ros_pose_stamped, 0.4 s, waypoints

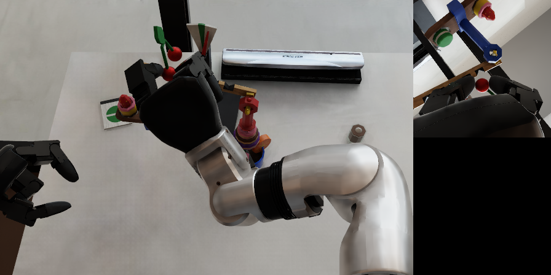R 379 36 215, 91 13 -39, 15 77 61, 18, tips -12 65 124, -13 93 122, -48 37 56. L 260 181 120, -14 -92 -38, 97 -20 15, 28, tips 23 67 122, 26 103 127, 51 42 48. Camera -3 -26 708, 50 2 -87, -2 -100 -4
right_pose: {position: {x: 0.3786, y: 0.0356, z: 0.2148}, orientation: {x: 0.241, y: 0.799, z: 0.234, w: 0.500}}
right_gripper: {position: 0.0184}
right_thumb: {thumb_x: -0.0125, thumb_y: 0.0653, thumb_z: 0.1243}
right_index: {index_x: -0.0127, index_y: 0.0926, index_z: 0.1222}
right_middle: {middle_x: -0.0480, middle_y: 0.0366, middle_z: 0.0562}
left_pose: {position: {x: 0.2600, y: 0.1810, z: 0.1204}, orientation: {x: 0.669, y: 0.490, z: -0.393, w: 0.397}}
left_gripper: {position: 0.0283}
left_thumb: {thumb_x: 0.0227, thumb_y: 0.0669, thumb_z: 0.1219}
left_index: {index_x: 0.0256, index_y: 0.1027, index_z: 0.1270}
left_middle: {middle_x: 0.0508, middle_y: 0.0425, middle_z: 0.0477}

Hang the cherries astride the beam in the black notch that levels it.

right_pose: {position: {x: 0.3754, y: 0.0249, z: 0.1818}, orientation: {x: 0.237, y: 0.797, z: 0.232, w: 0.505}}
right_gripper: {position: 0.0101}
right_index: {index_x: -0.0128, index_y: 0.0930, index_z: 0.1223}
left_pose: {position: {x: 0.2599, y: 0.1809, z: 0.1204}, orientation: {x: 0.669, y: 0.490, z: -0.393, w: 0.397}}
left_gripper: {position: 0.0351}
left_index: {index_x: 0.0255, index_y: 0.1024, index_z: 0.1269}
left_middle: {middle_x: 0.0508, middle_y: 0.0425, middle_z: 0.0475}
